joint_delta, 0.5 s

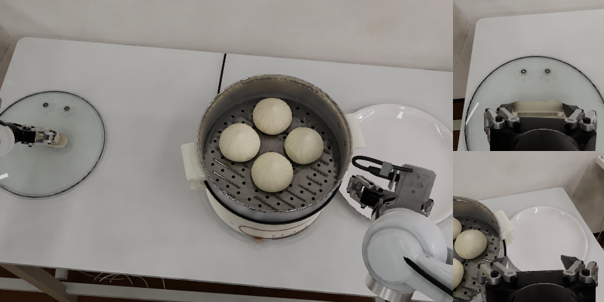R joints 35 19 -85 127 126 -3 65, 484 -286 263, 62 -14 -77, -21 -98 1, 89. L joints 15 -32 39 -69 -78 33 -3, 611 452 57, 54 -5 -84, -8 -100 0, 86. Camera 111 -53 1089, 44 6 -90, 13 -99 0

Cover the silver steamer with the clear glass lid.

R469399511515449496475501 L471519527475476513493458
